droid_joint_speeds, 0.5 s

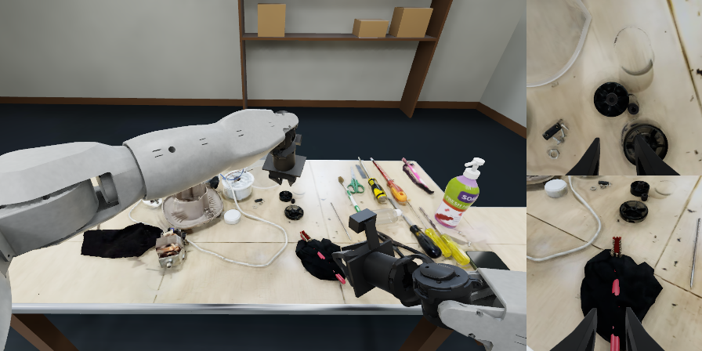R joints -55 -66 75 135 -90 -23 -44, 498 -102 85, 74 39 -55, 47 -88 0, 23. L joints 88 24 -94 -73 138 53 -52, 751 -4 84, 32 -12 -94, -35 -94 1, 27. Torso joints -520. Base. Camera 153 60 537, 81 0 -58, 0 -100 0

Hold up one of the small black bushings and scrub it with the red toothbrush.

[0.00, 0.00, 0.00, 0.00, 0.00, 0.00, 0.00, 0.74, 0.04, 0.01, -0.06, 0.00, 0.01, -0.02, 0.03, 0.69, 0.000, 0.000, 0.000, 0.000]
